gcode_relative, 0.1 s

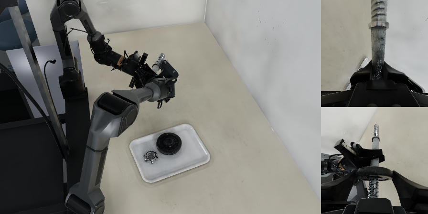R 279 145 160, -10 79 -60, 57 -45 -68, 94. L 315 194 139, 81 -48 -35, 40 -1 92, 22. Camera 98 -745 994, 17 66 -73, 97 -25 0

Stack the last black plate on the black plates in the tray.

T1 G91 G1 X-6.8 Y-12.1 Z2.9 A0.0 B0.0 C0.0 S52.9
T2 G91 G1 X-0.3 Y-1.1 Z0.0 A0.1 B0.0 C-0.2 S0.0
